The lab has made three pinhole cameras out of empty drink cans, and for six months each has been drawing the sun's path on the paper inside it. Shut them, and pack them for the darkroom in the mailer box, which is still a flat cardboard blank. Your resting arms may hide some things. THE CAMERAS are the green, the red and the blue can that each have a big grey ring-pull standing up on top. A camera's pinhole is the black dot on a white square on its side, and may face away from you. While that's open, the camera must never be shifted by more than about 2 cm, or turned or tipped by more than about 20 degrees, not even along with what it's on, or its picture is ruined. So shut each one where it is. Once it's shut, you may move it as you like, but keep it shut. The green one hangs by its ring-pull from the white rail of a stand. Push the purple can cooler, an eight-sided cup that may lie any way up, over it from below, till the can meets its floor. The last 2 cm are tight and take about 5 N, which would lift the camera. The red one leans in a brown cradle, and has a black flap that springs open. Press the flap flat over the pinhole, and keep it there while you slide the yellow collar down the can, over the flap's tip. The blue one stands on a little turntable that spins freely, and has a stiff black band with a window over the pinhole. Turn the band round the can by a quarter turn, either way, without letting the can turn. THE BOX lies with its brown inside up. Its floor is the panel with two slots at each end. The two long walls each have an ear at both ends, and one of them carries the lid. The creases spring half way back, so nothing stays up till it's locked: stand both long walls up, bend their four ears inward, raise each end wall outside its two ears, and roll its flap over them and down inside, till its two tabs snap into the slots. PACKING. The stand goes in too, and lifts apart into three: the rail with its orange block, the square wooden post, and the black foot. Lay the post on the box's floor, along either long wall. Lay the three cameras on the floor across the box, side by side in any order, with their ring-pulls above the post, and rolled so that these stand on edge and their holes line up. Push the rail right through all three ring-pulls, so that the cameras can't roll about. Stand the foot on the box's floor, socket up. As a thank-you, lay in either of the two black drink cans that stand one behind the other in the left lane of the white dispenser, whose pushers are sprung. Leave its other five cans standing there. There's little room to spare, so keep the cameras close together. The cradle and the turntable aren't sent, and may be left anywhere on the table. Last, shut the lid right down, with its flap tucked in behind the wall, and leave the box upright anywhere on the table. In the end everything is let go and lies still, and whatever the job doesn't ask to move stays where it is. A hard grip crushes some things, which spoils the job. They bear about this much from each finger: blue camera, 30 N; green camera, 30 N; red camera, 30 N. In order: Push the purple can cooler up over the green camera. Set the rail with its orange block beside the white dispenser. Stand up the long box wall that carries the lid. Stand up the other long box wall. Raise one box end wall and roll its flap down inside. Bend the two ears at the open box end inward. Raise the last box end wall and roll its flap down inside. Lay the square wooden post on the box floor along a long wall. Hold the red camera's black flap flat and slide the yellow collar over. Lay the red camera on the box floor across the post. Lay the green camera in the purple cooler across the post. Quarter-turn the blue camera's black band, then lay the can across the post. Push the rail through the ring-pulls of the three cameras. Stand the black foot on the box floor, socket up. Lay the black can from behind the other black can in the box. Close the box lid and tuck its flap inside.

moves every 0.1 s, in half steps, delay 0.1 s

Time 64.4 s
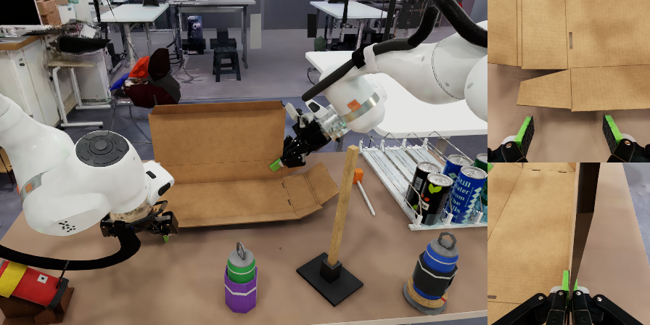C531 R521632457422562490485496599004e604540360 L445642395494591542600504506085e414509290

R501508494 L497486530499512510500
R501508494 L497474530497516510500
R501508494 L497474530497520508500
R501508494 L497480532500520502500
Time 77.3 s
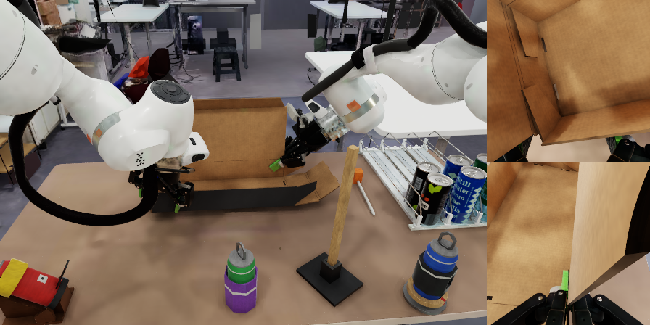C531 R521632458422562491486497599005e604541360 L449632415471592527591535477085e421513306

R501504488 L500484504487496527500
R501504488 L501484506487498527500
R499504488 L505490507492500515500
R499504486 L509498507
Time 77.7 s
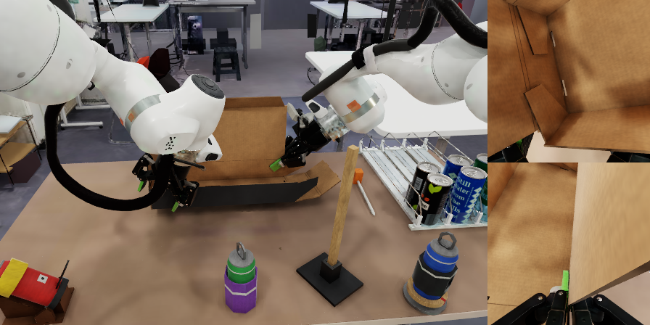C531 R521632458422562491486496599005e604541360 L447629415455587517584548476085e425516309

R497504486 L509502507
R497504486 L510502505
R497504486 L510502505
R497504486 L510502505
R497504486 L510502505
R497504486 L510502505
R497504486 L510502505
R497504486 L510502505
R497504486 L510502505
R497504486 L510502505
R497504486 L510502505
R497504486 L512506505508504483500
R497504486 L515512508515504467500
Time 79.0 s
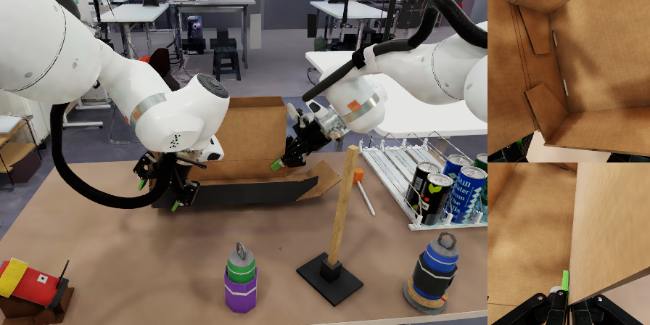C531 R522632459422562491486496599005e604541360 L448630415461590520587543477085e424515308

R495504485 L514516505518506460500
R495504485 L508514503516504463500
R495504485 L510514503516504465500
R495504485 L510512503516504465500
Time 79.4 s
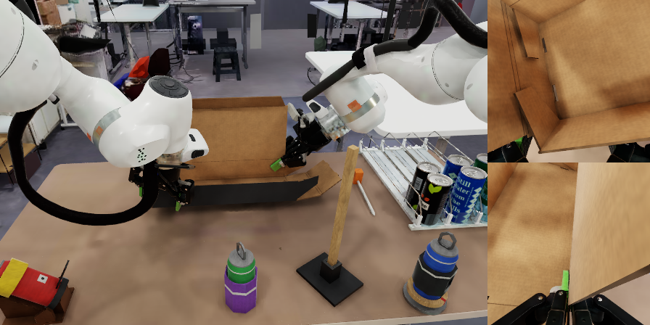C531 R522632459422562491486496599005e604541360 L450632416484594531595524478085e419512304

R495504485 L508510501514502465500
R495504485 L504510500513502467500
R495504485 L496506500508500479500
R495504485 L488504497501498490500
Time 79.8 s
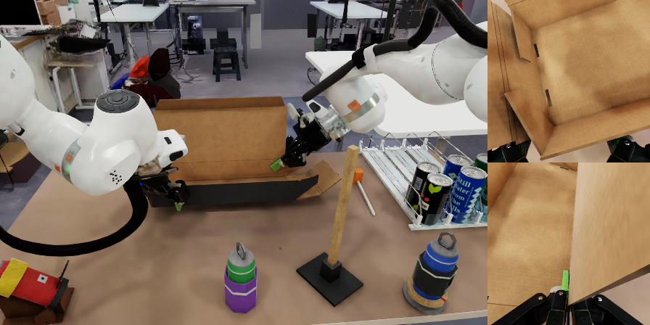C531 R521633458422562491486497599005e604541360 L450635416505592539598504479085e416511302

R497504486 L488498499498498496500
R501504490 L486496499501498494500
R501504490 L486500499
R501504490 L492500499
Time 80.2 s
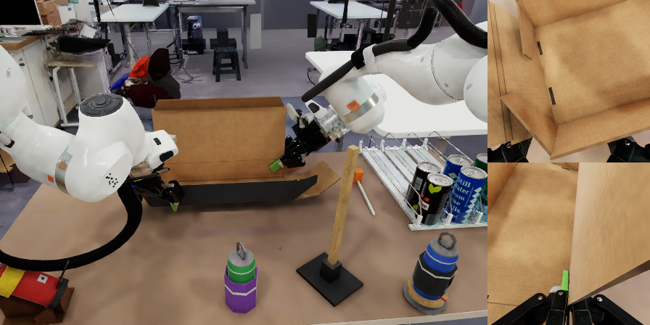C531 R521633458422562491486497599005e604541360 L447635415507592539598501480085e415511301

R501504490
R501504490
R501504490
R501504490
R501504490
R501504490
R501504490
R501504490
R501504490
R501504490
R501504490
R501504490
R501504490 L488504495502494500500
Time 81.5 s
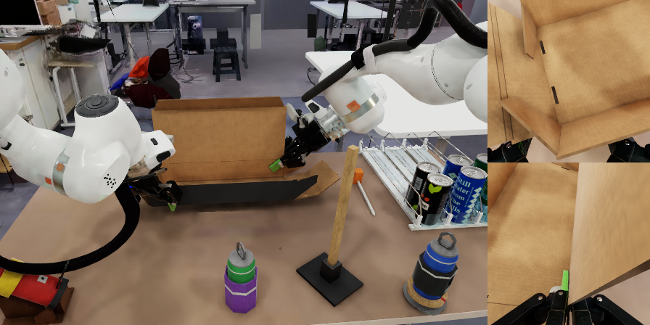C531 R521633458422562491486497599005e604541360 L447635415507592539598501480085e415511301

R501504490 L477508490502490502500
R501504490 L465510484504490504500
R503504492 L466510482504490504500
R503504492 L474510479504490504500
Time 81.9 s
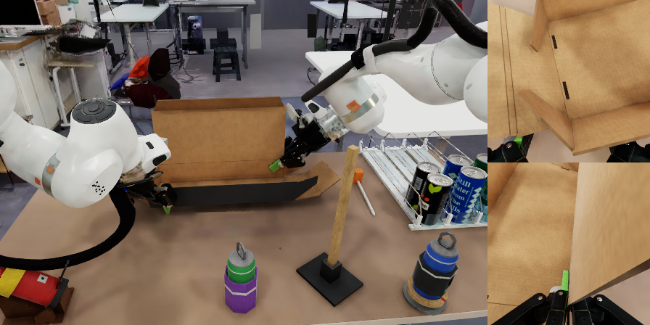C531 R521633458422562490485497599005e604541360 L442636413502591541599504488085e414511300

R503504492 L480512478502490504500
R503504492 L487512473502492504500
R503504494 L491514469499494506500
R505504494 L493510467499498506500
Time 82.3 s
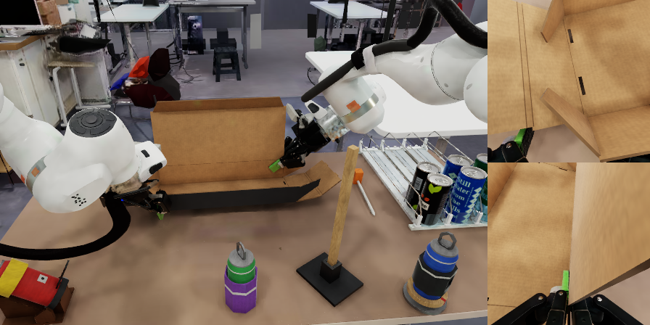C531 R521633457422562490484497599004e604541360 L439638409497591542600506494085e412510299

R504504496 L497504472
R504502496 L497502474498500502500
R504502496 L494502477498502504500
R504502498 L498502480
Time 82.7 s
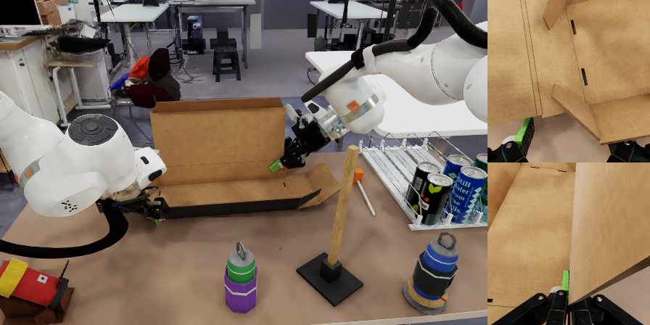C531 R521633457422562490484497599004e604541360 L439638405495591542599509493085e411510296

R504502498 L498502478500504502500
R504502498 L498502476
R504502498 L498500480498504502500
R504502498 L497502488
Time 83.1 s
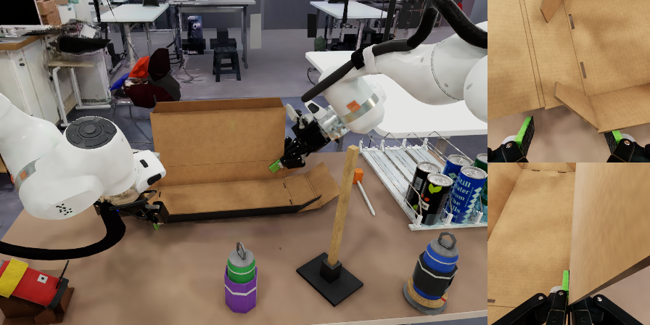C531 R521633457422562489484497599004e604541360 L439638402495590542599510490085e411509294

R504502498 L499504492
R504502498 L501504492
R504502498 L501504492
R504502498 L501504492
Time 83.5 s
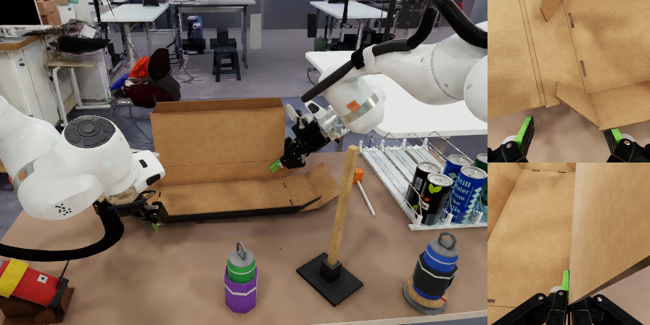C531 R521633457422562489484497599004e604541360 L439638402495591542599510490085e410509293

R504502498 L501504494
R504502498
R504502498
R504502498
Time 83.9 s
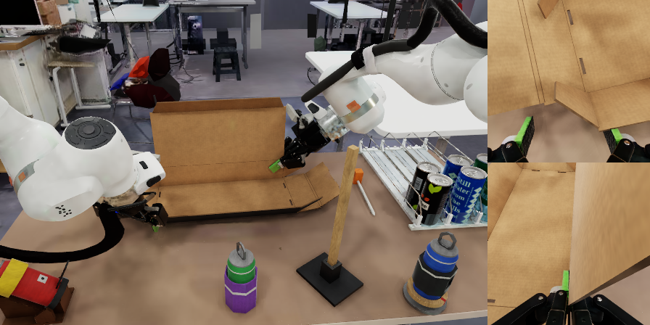C531 R521633457422562489484497599004e604541360 L439638401496591541599509491085e410509294

R504502498
R504502498
R504502498
R504502498
R504502498 L499500506502496484500
R504502498 L499500514503494468500
R504502498 L496500520504496462500
R504502498 L498504520502496462500
R504502498 L501500526499496466500
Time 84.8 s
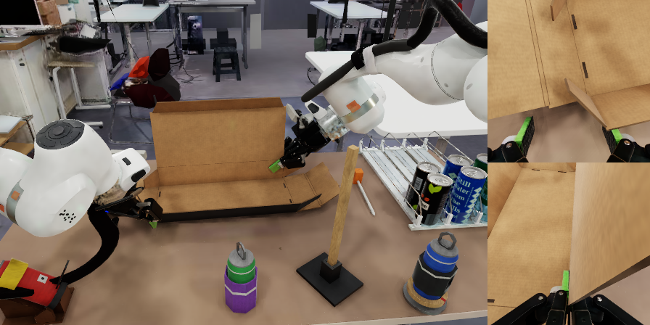C531 R521633457422562489484497599004e604541360 L439637404510590542599492493085e411509294

R504502498 L495504528501496466500e538508524
R504502498 L495510530502494458500e539510530
R504502498 L506510535502492460500e543512535
R504502498 L520508542502490464500e546514539
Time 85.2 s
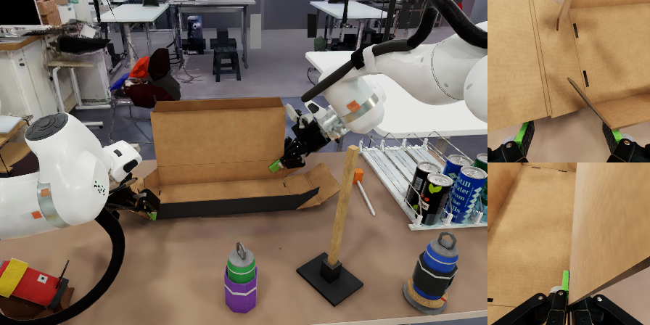C531 R521633457422562490485498599004e604541360 L437637407517590541598483495085e414510296

R504502498 L532502541505498486500e545512533
R504502498 L538496540509508509500e540510524
R504502498 L523492527506506521500
R504502496 L499492508502502522500
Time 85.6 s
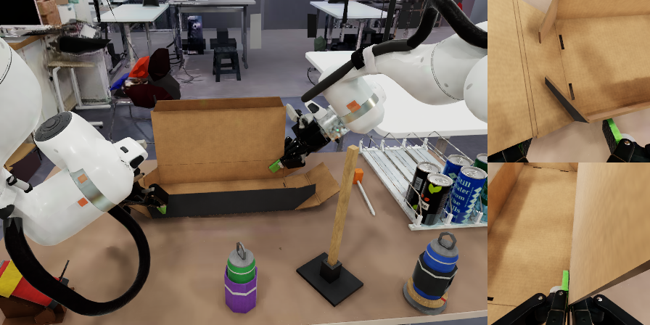C531 R521633457422562490485497599005e604541360 L443638413517589543599485492085e419511300

R502502496 L495486508500504518500
R502502496 L507490507502504520500
R502502496 L513492507500504522500
R502502496 L511490509502504520500
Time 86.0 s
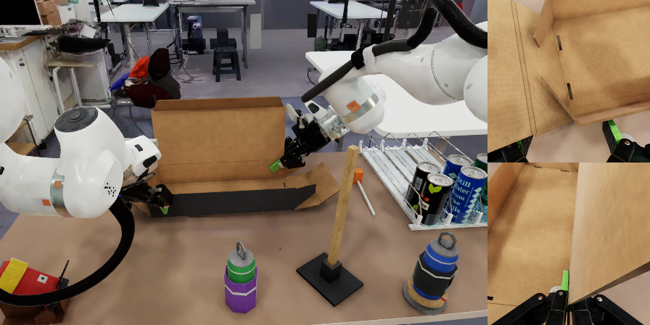C531 R521633457422562490485497599005e604541360 L444636413507590542599498488085e418511299

R502502496 L511486513501504528500
R502502496 L513486515502504524500
R502502496 L514486516500504518500
R502502496 L513490513501504512500
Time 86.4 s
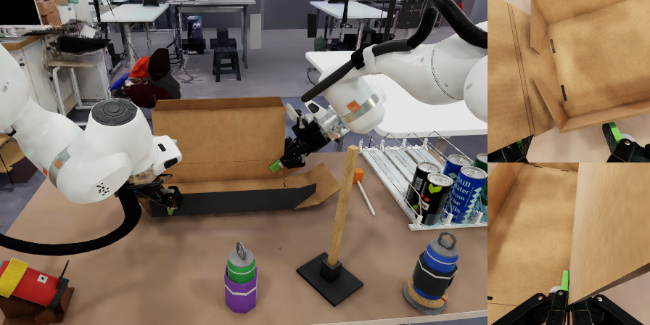C531 R521633457422562490485497599005e604541360 L446634414494591541598514484085e419511299

R502502496 L509492511501504514500
R502502496 L511490511501504514500
R502502496 L509492511501502506500
R502502496 L501494508
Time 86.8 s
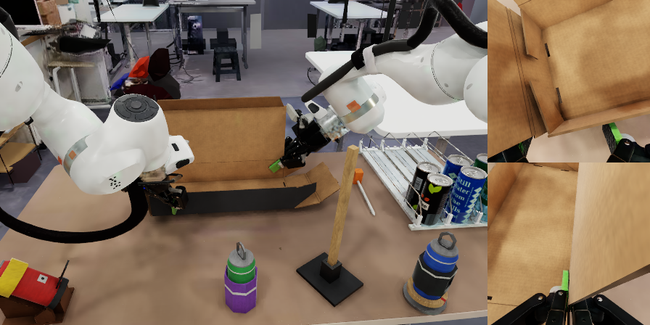C531 R521633457422562490485497599005e604541360 L448633414488591540596521481085e421511299

R502502496 L499496508
R502502496 L499496508
R502502496 L499496508
R502502496 L499496508
R503502494 L499496506
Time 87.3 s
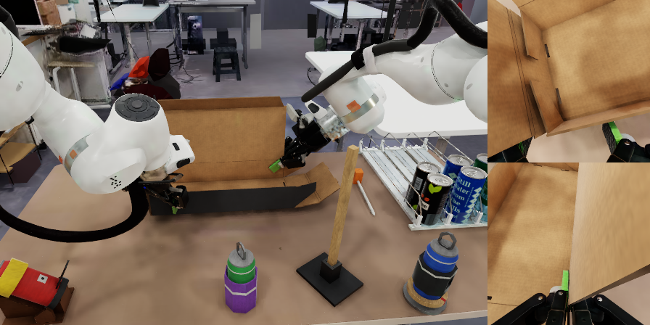C531 R521633457422562490485497599005e604541360 L448633414489590541596521481085e421511299

R503502494 L502498504
R503502494 L502498504
R503502494
R503502494
R503502494
R503502494
R503502494 L502498502499500514500
R503502494 L502496500497500528500
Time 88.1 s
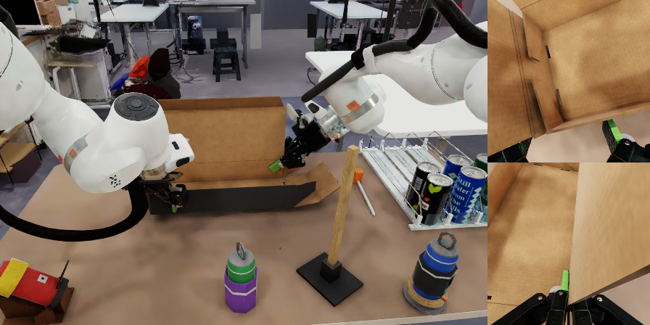C531 R521633457422562490485497599005e604541360 L447633415483590540594526480085e424512299

R503502494 L502494500494498536500
R503502494 L504494500495498534500
R503502494 L500494502495498532500
R503502494 L502496500495496532500
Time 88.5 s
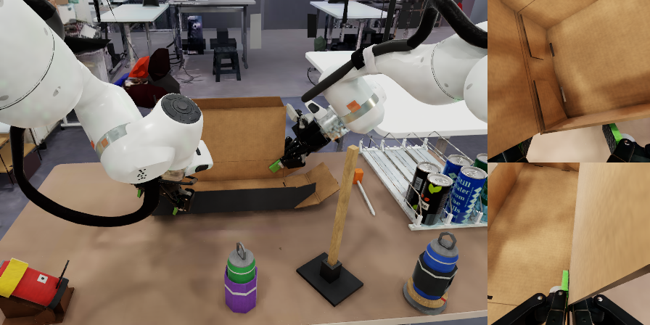C531 R521633457422562490485497599005e604541360 L447632414463586537587546480085e432514299

R503502494 L506494501493498529500
R501502494 L512494501493498529500
R497502494 L514494503496500516500
R493502491 L517496506
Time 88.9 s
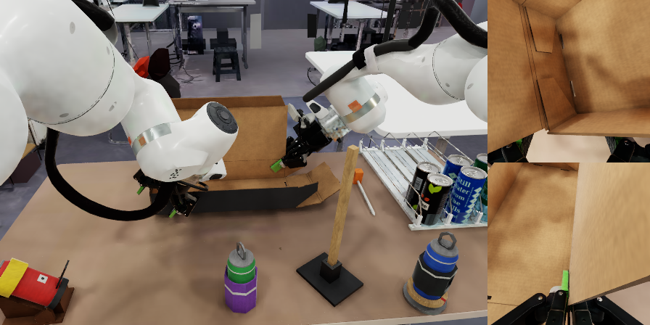C531 R522633458422562490485497599005e604541360 L446632414445578531576562480085e441517299

R491502491 L517498506500504496500
R491502489 L514498505
R491502489 L514498505
R491502489 L514498505
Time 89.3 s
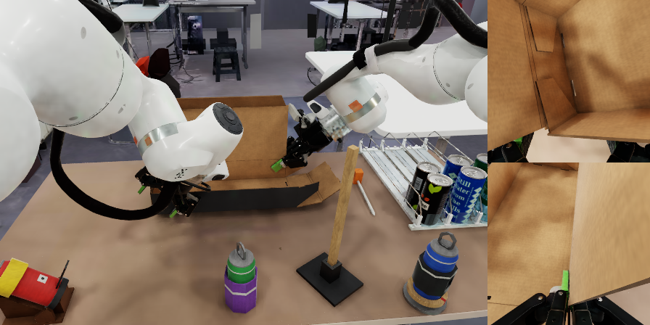C531 R522633458422562490485497599005e604541360 L446631414446578531577561480085e441517299

R491502489 L514498505
R491502489 L514498505
R491502489 L514498505
R491502489 L514498505
R491502489 L514498505
R491502489 L514498505
R491502489 L514498505
R491502489 L519500506506504484500
R491502489 L523500506507506473500
R489502489 L523500506508508465500
R489502489 L519500508507506469500
R489502491496498500495 L517504506509504471500
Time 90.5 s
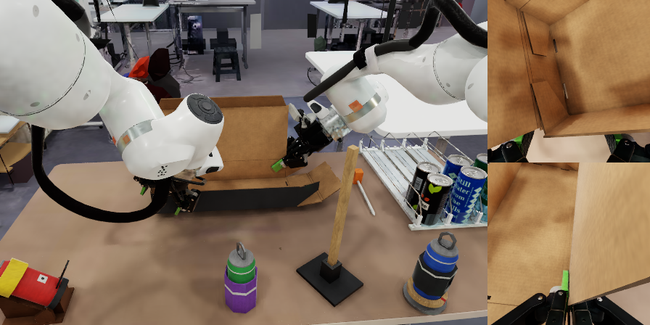C531 R522633458422562491485497599005e604541360 L450631415464586536587545480085e433514299

R489502491492498499495 L518504504507504471500
R491502493490496501495 L520502502507504469500
R490502495490496501495 L520500504507504469500
R490502495494498499495 L508502501504502482500
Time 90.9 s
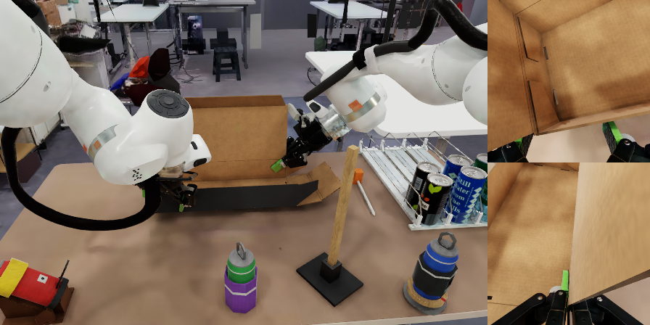C531 R522633458422562487485502599005e604542361 L452632416484590541595526481085e426512299

R490502495 L496502498
R492502495 L490500495
R496502496 L488498497
R496502496 L490500497
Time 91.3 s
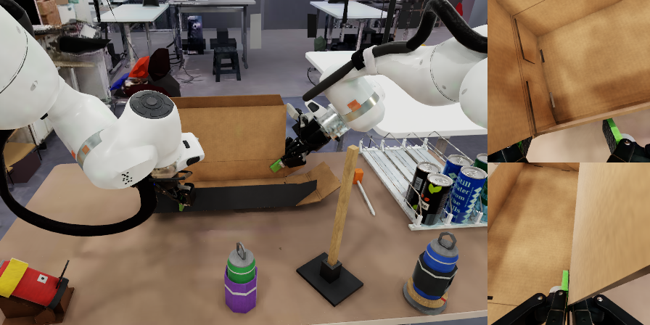C531 R521633458423562486485503599005e604543361 L451632416486590542595524480085e424512299

R498502496 L494502497
L496502498
L496502498
L496502498
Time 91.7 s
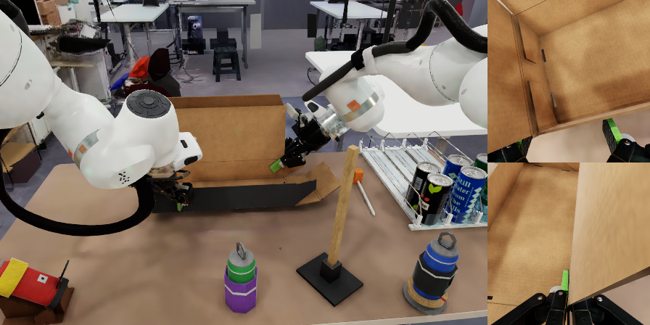C531 R521633458423562486485503599005e604543361 L451632415486590541595524480085e423511299

hold
hold
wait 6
L490502499500500496500
R500502496502498500495 L478504498501500492500
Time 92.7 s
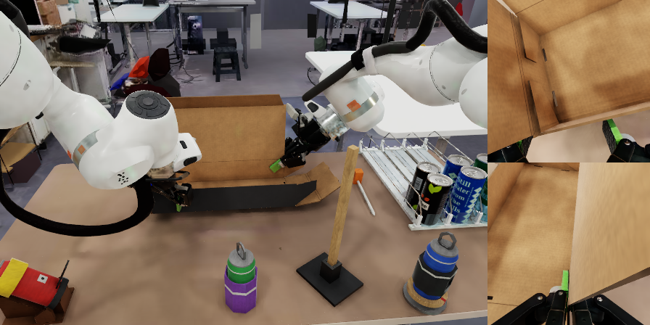C531 R521633458423562486485503599005e604543361 L449632415487590541596522481085e422511299

R500502496 L480512498501500492500
R500500496 L490518499
R500500496502500500495 L504522498
R500502496 L506522501
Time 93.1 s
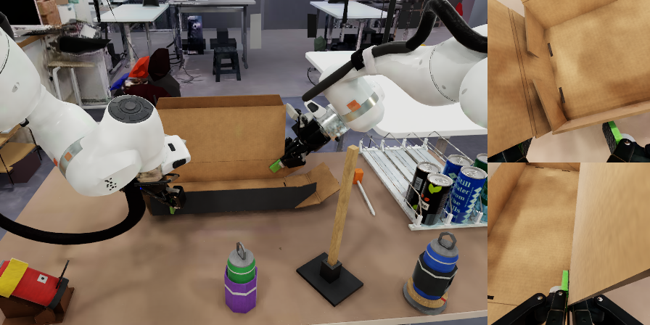C531 R521633458423562487485502599005e604543361 L447636414489590541596520481085e423512299

R500500496 L504508502499500514500
R500500496 L502494502495500528500
R500500496 L506484505496498536500
R500500496 L505484507497498534500
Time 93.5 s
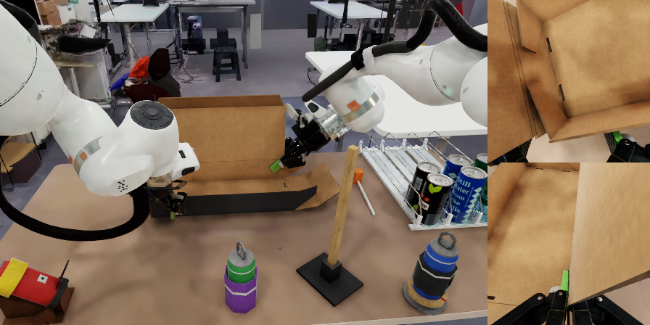C531 R521633458423562487485501599005e604542361 L447635414474589539592535480085e429513299

R500500496 L503486506495498532500
R500500496 L504486504495498532500
R500500496 L508486503493498531500
R500500496 L510488503493496531500
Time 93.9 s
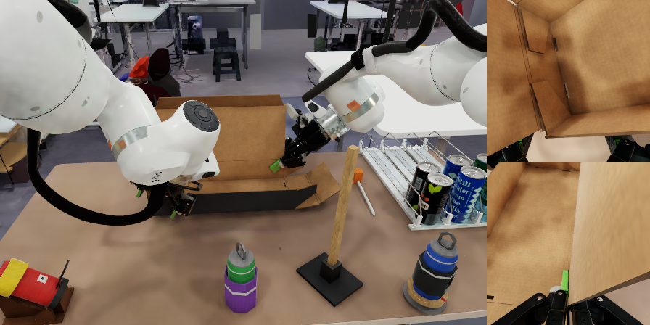C531 R521633458423562487485501599005e604542361 L447632414453581535581555480085e438516299

R500500496 L508494503494498517500
R500500496 L508498505e505504507
R500500496 L504502504
R500500496 L502500504
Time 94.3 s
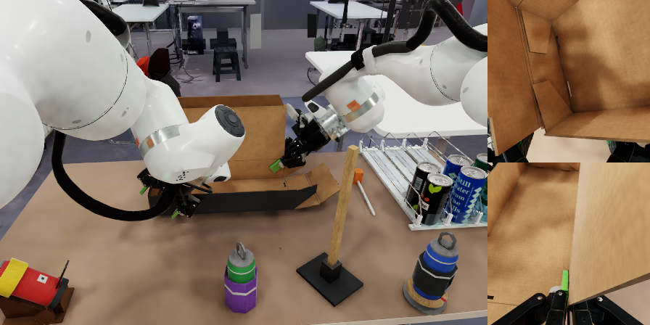C531 R521633458423562488485501599006e604542361 L447631414447579532577560479085e443518299

R500500496 L504502502
R500500496 L504502502
R500500496 L504502502
R500500496 L504500502
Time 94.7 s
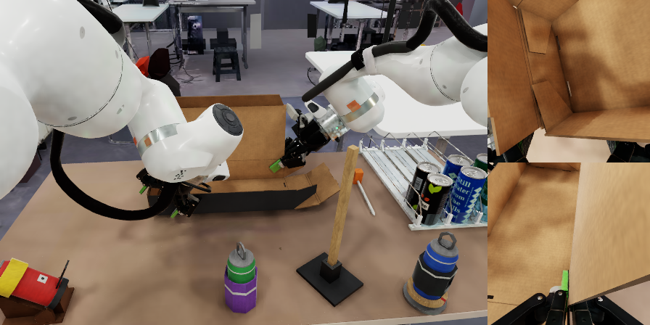C531 R521633458423562488485501599006e604542361 L447632414447578532577561479085e442518300

R500500496 L504500502
R500500496
R500500496
R500500496
R500500496
R500500496 L504494504491494509500
R500500496 L505488507480488520500
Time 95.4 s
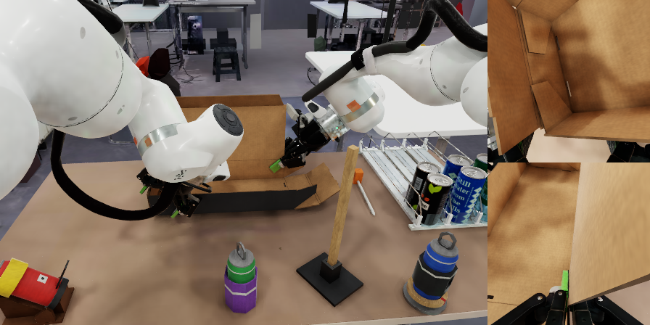C531 R521633458423562488485501599006e604542361 L447631414443577527575563478085e445520301

R500500496 L515488508477498510500
R500500496 L523492508481510492500
R499500494 L512494503486510482500
R499500494 L508496501490508481500
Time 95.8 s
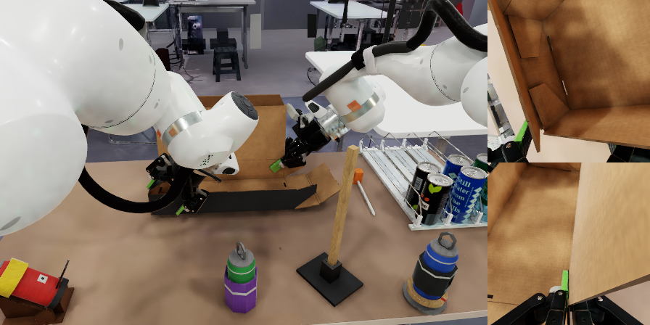C531 R521633458422562488485501599006e604542361 L450629416446581520575558468085e446521303

R499500494 L516504500492510477500
R499500494 L516504498494508477500
R498500496 L510502497492508475500
R498500496 L515506495493508473500
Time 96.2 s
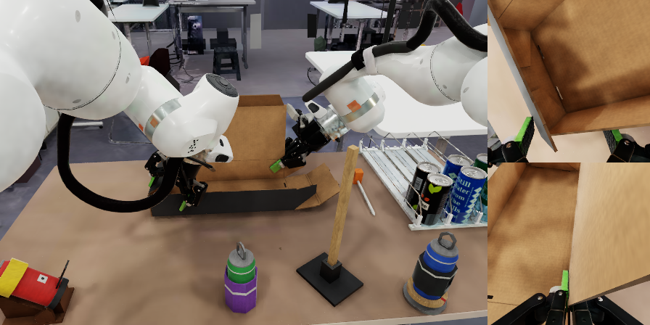C531 R521633457423562487485501599005e604542361 L454629416462591518582542460085e439518304

R498500496 L511504495494506477500
R498500496 L502502496497504492500
L503504494
L503504494
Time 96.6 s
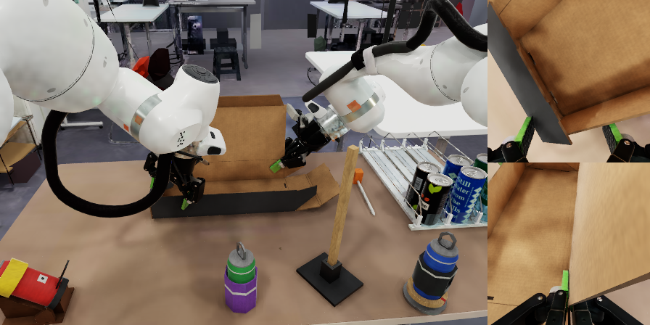C531 R521633457423562487485501599005e604542361 L455630416469593518583536457085e436517304

hold
hold
hold
hold
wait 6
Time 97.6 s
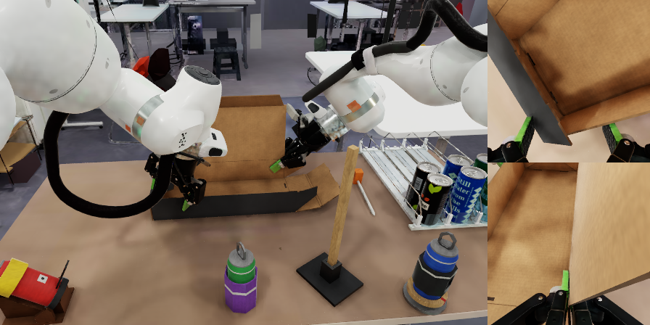C531 R521633457423562487485501599005e604542361 L455630415469593517583536457085e435516304

L510504497496500483500
L521508496493502469500
L522510500487510467500
L520516498485514474500
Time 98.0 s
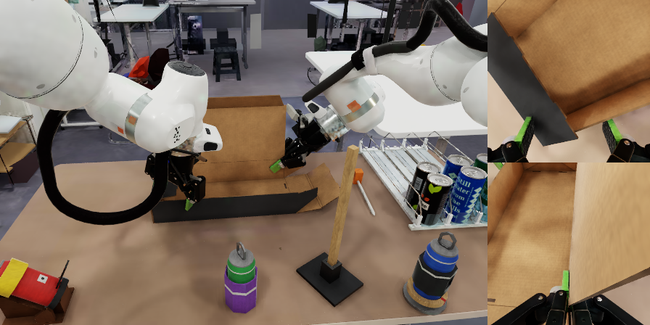C531 R521633457423562487485501599004e604542361 L458630415487598512586517452085e433516305

L523522494482520480500
L517528492484526484500
L507524487485530488500
L502516484489532491500
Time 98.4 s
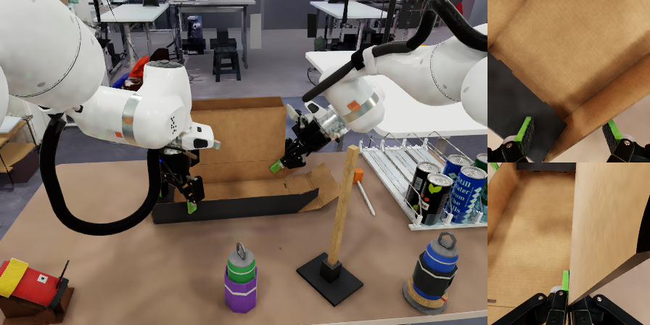C531 R521633457423562487484501599004e604542361 L461634413498600503577504437085e432517307

L496512483492532495500
L490510483496534500500
L487506485498532500500
L487506487500528500500
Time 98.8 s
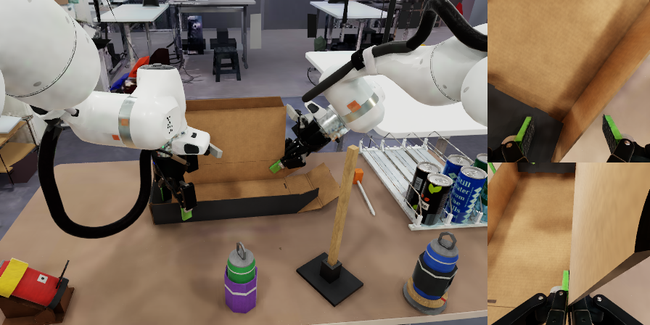C531 R521633457423562487484501599004e604542361 L459635410500600500557500418085e430516307

L487506489500522500500
L487506489500522500500
L487506487498524500500
L487506489498522500500
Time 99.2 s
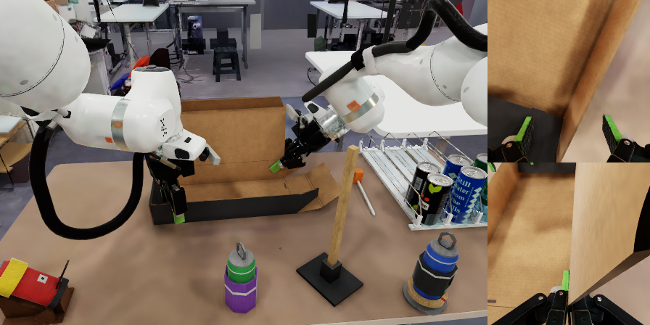C531 R521633457423562486484501599004e604542361 L457636408501600500542500409085e428515306

L491506491500510502500
R502500504 L494506495
R502500504 L496504496
R502500504 L496504496
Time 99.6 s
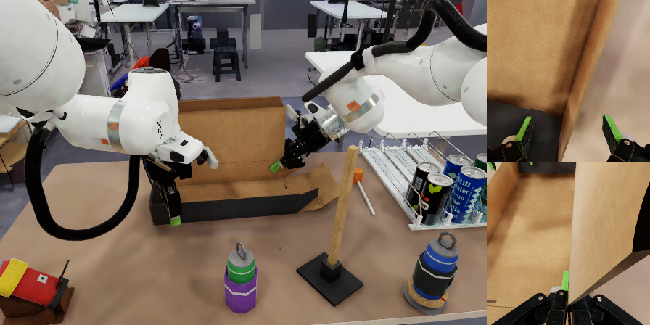C531 R521633456423562486484501599004e604542361 L457636408500600501540501408085e428515306

R502500504 L496504496
R502500504 L496504496
R502500504 L496502498
R502500504 L498502498
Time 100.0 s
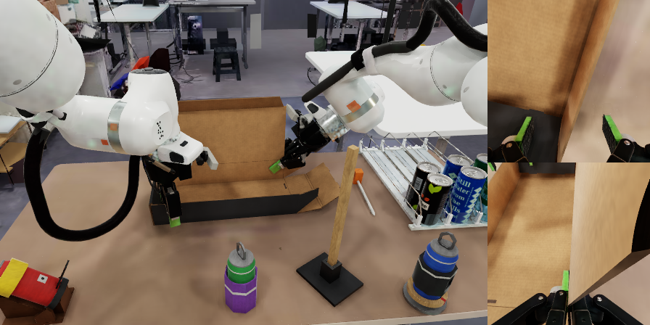C531 R521633456423562486484501599004e604542361 L457636408500600501540500408085e428515306

R502500504
R502500504
R502500504
R502500504
R502500504
R502500504 L492492503498518500466
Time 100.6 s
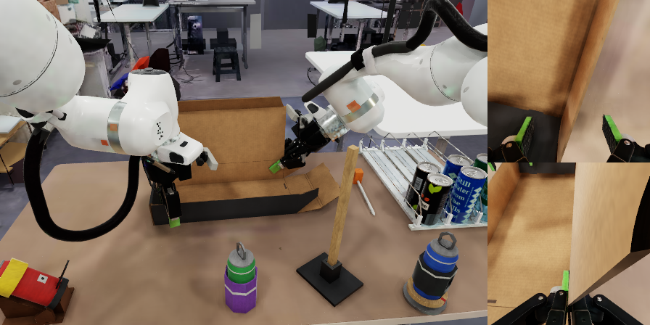C531 R521633456423562486484501599004e604542361 L456636407500600500537500407083e427515306

R502500504 L483486508498534500466
R502500504 L483486508500536498469
R504500504 L488494503500536500479
R504500504 L492500497500538500488
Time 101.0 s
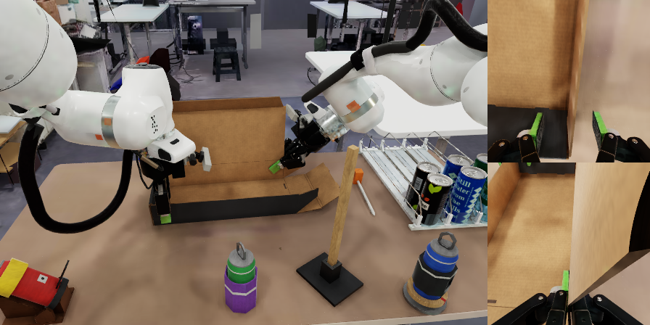C531 R521633456423562486484502599004e604542361 L453635408500600500511500401051e426514306

R504500504 L492500499500538500500
R504500504 L490498501500536498500
R504500504 L490498503502536498500
R504500504 L489498505502538498500
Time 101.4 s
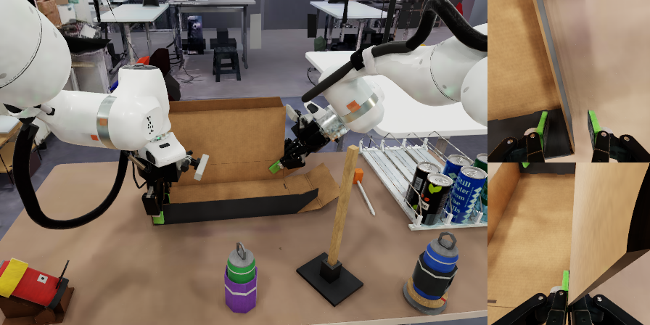C531 R521633456423562486484502599004e604542361 L452635408500600499486499401050e425514306

R504500504 L489498507502538500500
R504500504 L491498509500536500500
R504500504 L491498509500536500500
R504500504 L491498511500538500500
